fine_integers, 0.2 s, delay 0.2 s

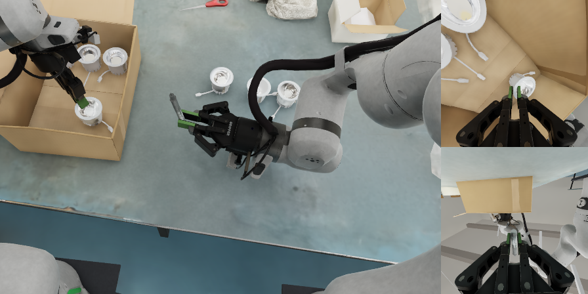R 380 61 157, 12 99 4, -99 12 0, 15. L 443 332 70, -25 -32 -91, -56 -72 40, 9. Camera 0 0 850, 42 -3 -91, 10 -99 8
37982,6066,15726,-10930,12385,11348,1481,44273,33228,6985,25926,-8948,-1928,909

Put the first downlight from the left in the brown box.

37966,6068,15746,-10924,12390,11346,0,44178,33640,6215,25852,-8875,-1800,10
